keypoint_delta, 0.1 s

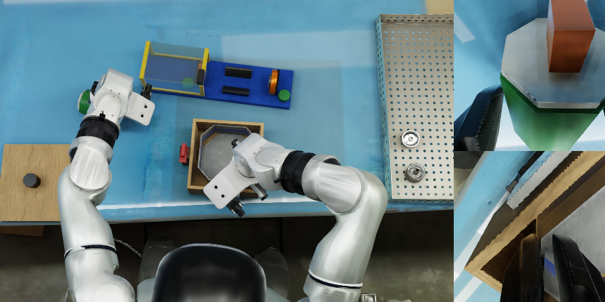R 38 904 165, -3 100 -4, -65 1 76, 10. L -254 930 319, -38 92 12, -30 1 -96, 62. Camera 955, 0 97 24, 100 0 0

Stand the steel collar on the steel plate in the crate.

R501495501505499493495499505 L501500500502500505499501494
